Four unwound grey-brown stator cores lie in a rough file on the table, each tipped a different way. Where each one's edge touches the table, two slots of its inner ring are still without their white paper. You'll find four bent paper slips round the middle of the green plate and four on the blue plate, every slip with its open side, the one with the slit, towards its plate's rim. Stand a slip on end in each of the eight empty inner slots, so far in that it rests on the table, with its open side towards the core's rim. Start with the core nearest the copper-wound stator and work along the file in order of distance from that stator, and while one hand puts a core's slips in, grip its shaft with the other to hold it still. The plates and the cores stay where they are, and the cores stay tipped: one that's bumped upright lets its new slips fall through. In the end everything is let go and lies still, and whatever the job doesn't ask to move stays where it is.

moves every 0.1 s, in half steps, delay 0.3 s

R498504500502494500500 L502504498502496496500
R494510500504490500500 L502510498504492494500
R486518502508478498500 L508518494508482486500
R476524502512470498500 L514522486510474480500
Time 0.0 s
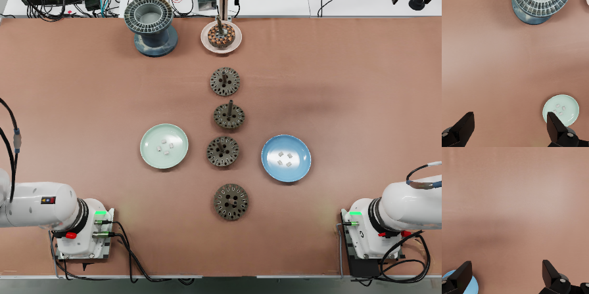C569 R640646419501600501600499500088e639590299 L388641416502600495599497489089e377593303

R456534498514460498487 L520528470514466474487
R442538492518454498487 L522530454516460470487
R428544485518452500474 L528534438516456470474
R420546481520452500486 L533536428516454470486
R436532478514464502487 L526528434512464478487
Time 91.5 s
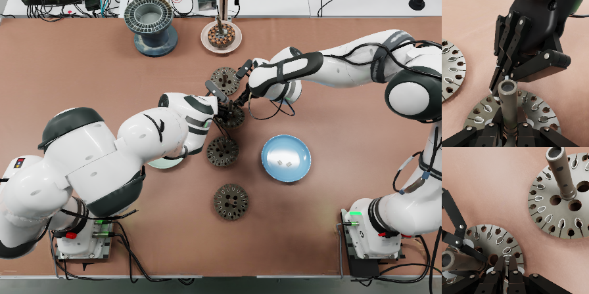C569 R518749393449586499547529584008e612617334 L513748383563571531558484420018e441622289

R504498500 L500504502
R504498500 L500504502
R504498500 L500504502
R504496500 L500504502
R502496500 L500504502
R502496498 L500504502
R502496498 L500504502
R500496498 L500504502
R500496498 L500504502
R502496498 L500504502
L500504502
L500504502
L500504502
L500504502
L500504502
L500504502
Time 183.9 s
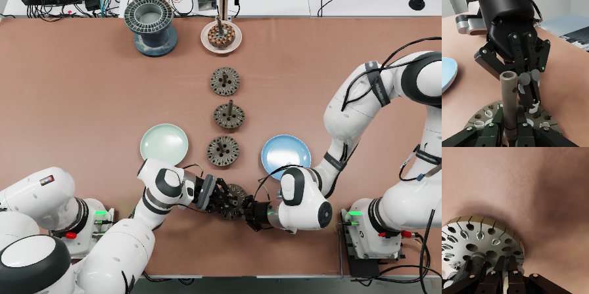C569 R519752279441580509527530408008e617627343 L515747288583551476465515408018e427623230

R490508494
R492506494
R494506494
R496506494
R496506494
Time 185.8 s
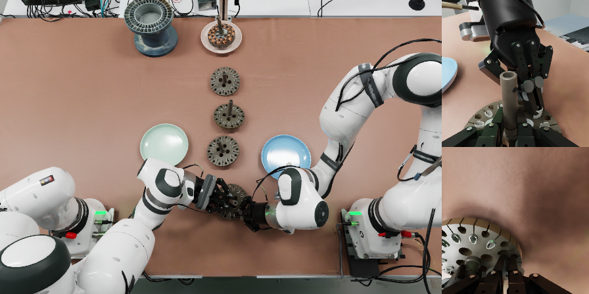C569 R517754279441580507527528408008e616630344 L515747288583551476465515408018e427623230

R504500496
R506502494
R506502498
R506502500
R506500502
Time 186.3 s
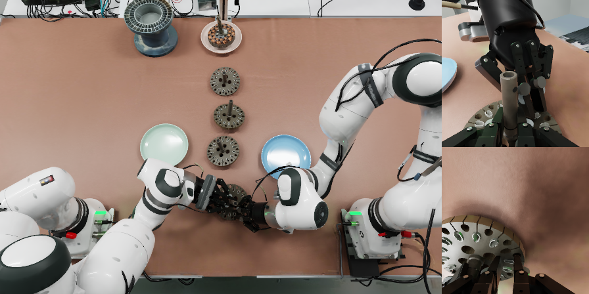C569 R516754279440580508526529408019e615630344 L515747287583550476464515408018e427623230

R506500502
R506500502
R506500502
R506500502
R506500502
R506500502
R504500502
R502498504
R502498506
R502498506
R500498506
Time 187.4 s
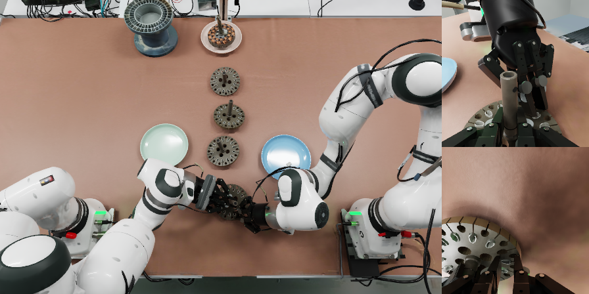C569 R517754278441580507527529408019e615630344 L515747287583550476464515408018e427623230

R500498506
hold
hold
hold
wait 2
R502486494
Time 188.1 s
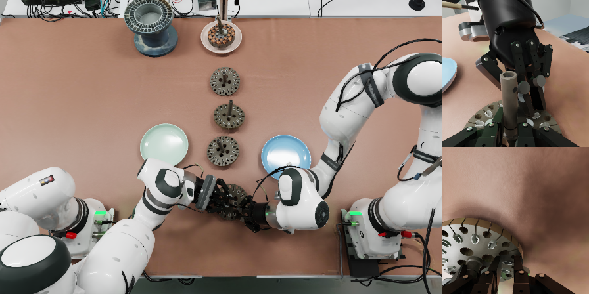C569 R517754279441580508526529408019e616630345 L515747287583550476464515408018e427623230

R506474490
R510458486
R514448482
R518448488502504502500
R520452494504510502500
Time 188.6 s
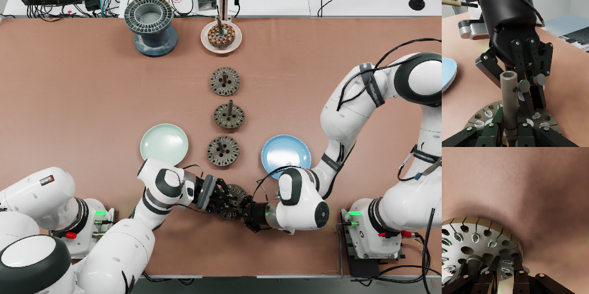C569 R517753278441581508526528408019e617630345 L515747287583550476464515408018e427623230

R522460502506520500500
R524466504506528500500e494432452
R522470508504536502500e488430448
R522470510504540504500
R522470514504542506500
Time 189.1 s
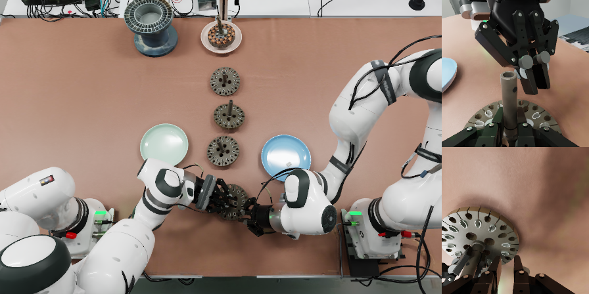C569 R520745276443581510521526406019e621627344 L515747287583550476464515408018e427623230

R522470516504542508500
R522472518504544508500
R522472520502546510500
R522472524502550510512e484440446
R522470526502552512512e484440444
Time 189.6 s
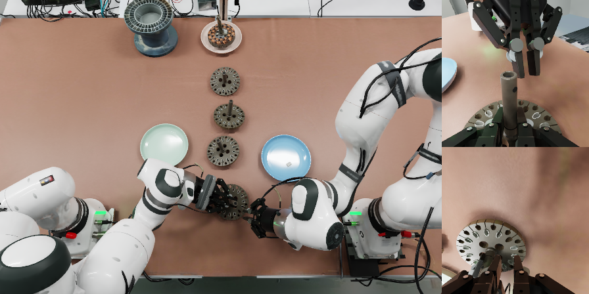C569 R525741278448582523498526404019e620622341 L515747287583550476464515408018e427623230

R522470530502554514511
R522470532504556514500
R524470534504556516500
R522472534504556516500
R520472534506556518500e484450446
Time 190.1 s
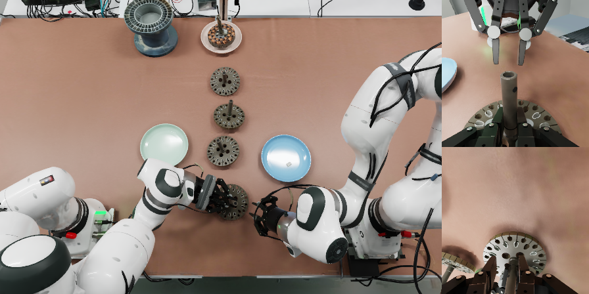C569 R532738283458582538468525409031e620619338 L515747287583550476464515408018e427623230

R520474536506556518500e484450446
R518474538506556518500
R516472540508556520500
R512472542508556520500
R508472544508556520500
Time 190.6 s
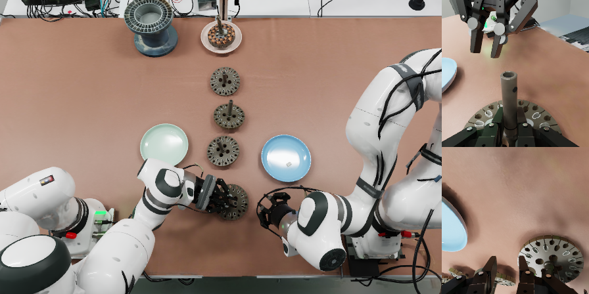C569 R541736290472581551437524426031e620615335 L515747287583550476464515408018e427623230

R508472546508556520500
R508472548510556520500
R508474550510556520500
R508476552510558520500
R508478554512558520500
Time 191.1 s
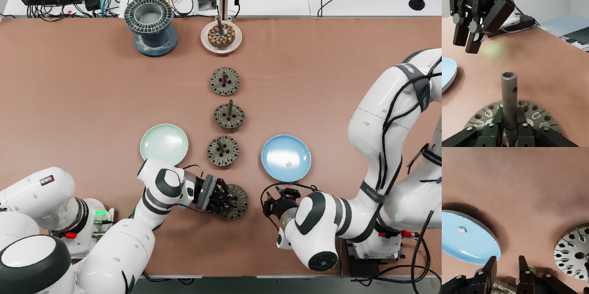C569 R550735298488579560415523453031e620613333 L515747287583550476464515408018e427623230

R510480556512558518500e496460456
R510484556514558518500
R510486558514558516500
R508488560516558516500
R508488560518558516500
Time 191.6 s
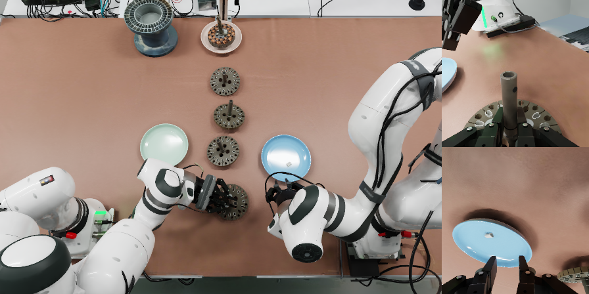C569 R558733306506577563403519486031e621612332 L515747287583550476464515408018e427623230

R506490558518558516500
R506492558520558514500
R504494556520556512500
R502494554522556512500
R498496550524556510500
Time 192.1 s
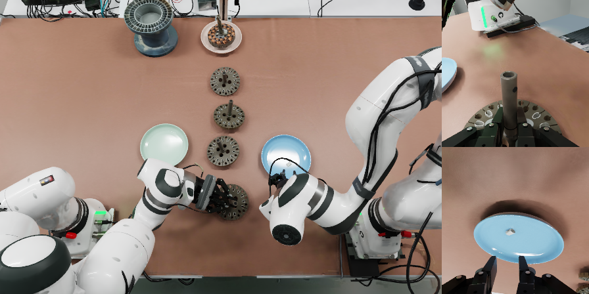C569 R566733314527574562404516522031e621610331 L515747287583550476464515408018e427623230

R494498546526556510500
R490500544526554508500
R488502542528552506500
R486504538526548506500e446500474
R482508532526546506500e446504478
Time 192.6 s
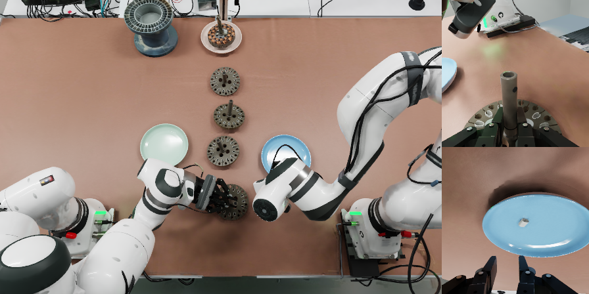C569 R573736322547570553418513556031e619611331 L515747287583550476464515408018e427623230

R478508526524540504500
R476508522522532504500
R474504516520522504500
R472508510516514506500
R474512508512508506500
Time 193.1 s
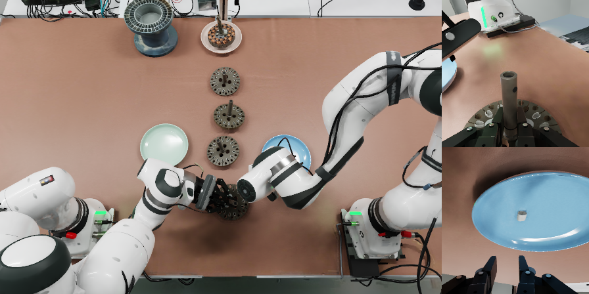C569 R576739327562565544437507578031e614614332 L515747287583550476464515408018e427623230

R474516506510506506500
R476520506508504506500
R474520504508504506500
R470518502508502506500
R468516502508502508500
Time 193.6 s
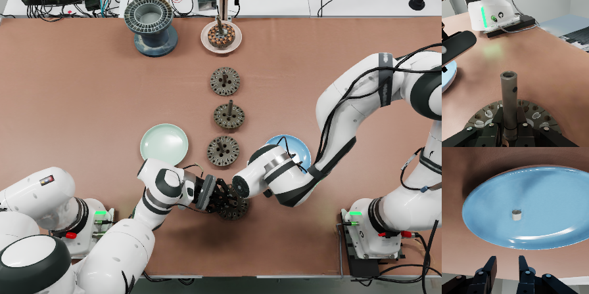C569 R576740328565563543442504582031e611615331 L515747287583550476464515408018e427623230

R468514502508502508500
R468512504506502508500
R468512506506502508500
R472512506506502506500
R478512504504500506500
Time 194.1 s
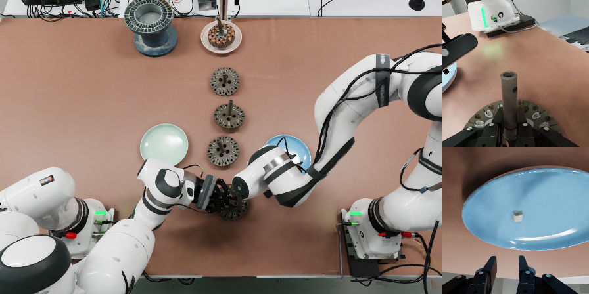C569 R576741328566562543443504582031e610616331 L515747287583550476464515408018e427623230

R488510504
R494506504
R500502504
R502500504
R502498504
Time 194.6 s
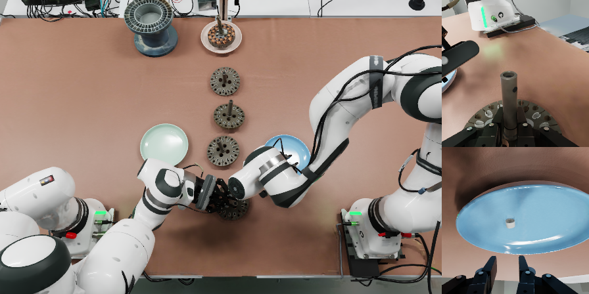C569 R572742328565563543444501583031e607617331 L515747287583550476464515408018e427623230

R504498502
R504498502
R504498502
R504498502
R504498502
R504498502
R502496500
R502496500
R502496498
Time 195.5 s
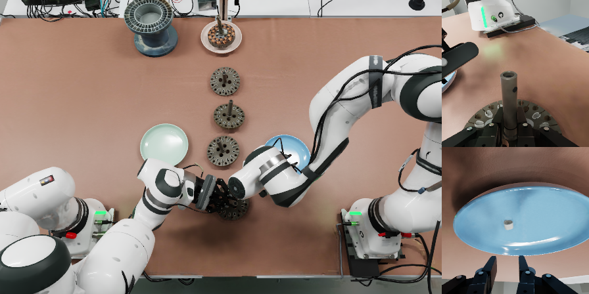C569 R572743329564563543444500583031e607617331 L515747287583550476464515408018e427623230

R502496498
hold
hold
hold
R500498504
R500498504
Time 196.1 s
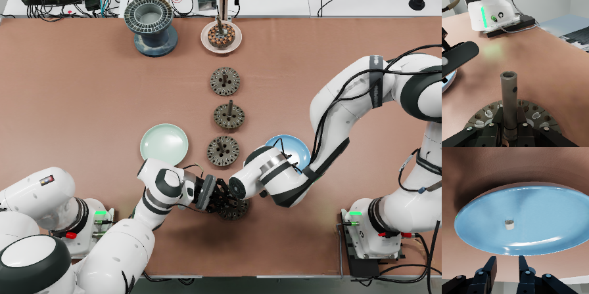C569 R572743328564563543444500583031e608617332 L515747287583550476464515408018e427623230

R500514504500504500500
R498532504500508498500
R498548502500508498500
R496556500502506498500
R492556494
R488554488
R486548488
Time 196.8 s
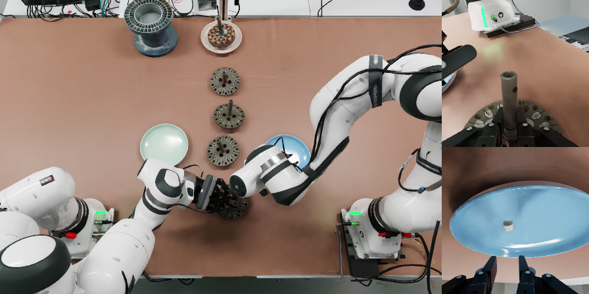C569 R574745330564563543444500583031e608618332 L515747287583550476464515408018e427623230

R486544490500506500500
R488540490500506500500
R488538492500506500500
R490534492502506498493
R490530492502506498493
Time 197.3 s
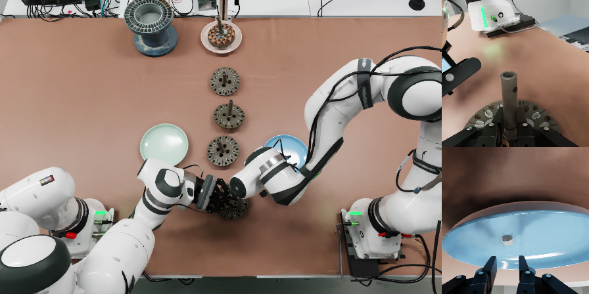C569 R574751330564563543444500583031e605621334 L515747287583550476464515408018e427623230

R490528490502506498494
R490526490
R490524492
R490524492
R490522492
